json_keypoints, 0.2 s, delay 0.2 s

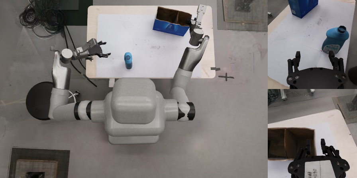R 600 -384 209, 78 -15 -61, -19 -98 1, 25. L 396 174 206, 36 -81 -46, -92 -40 0, 70. Camera -10 7 1323, 13 -1 -99, 1 -100 1
{"right": {"points": [506.6, -365.3, 282.8, 604.0, -361.3, 209.3, 595.5, -406.0, 209.6]}, "left": {"points": [352.7, 271.5, 260.5, 354.7, 155.7, 205.6, 436.9, 191.8, 205.9]}}

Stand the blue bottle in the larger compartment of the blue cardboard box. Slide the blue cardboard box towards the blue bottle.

{"right": {"points": [506.7, -365.5, 282.2, 604.0, -361.6, 208.6, 595.6, -405.9, 208.9]}, "left": {"points": [362.4, 231.1, 259.8, 330.7, 117.5, 209.8, 419.9, 128.1, 209.9]}}
